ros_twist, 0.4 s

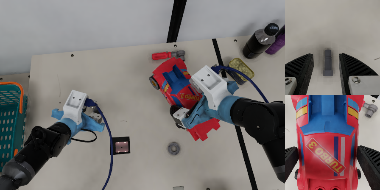R 333 -192 185, 47 30 -83, 53 -85 -1, 95. L 368 122 54, 52 -22 -82, -41 -91 -1, 40. Camera 169 -44 723, 33 -3 -94, -11 -99 -1

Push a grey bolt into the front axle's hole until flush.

right_twist: {linear: {x: -0.023, y: 0.078, z: -0.023}, angular: {x: 0.04, y: -0.02, z: 0.48}}
right_gripper: {position: 0.054}
left_twist: {linear: {x: -0.046, y: 0.014, z: 0.002}, angular: {x: -0.21, y: -0.47, z: -0.02}}
left_gripper: {position: 0.040}
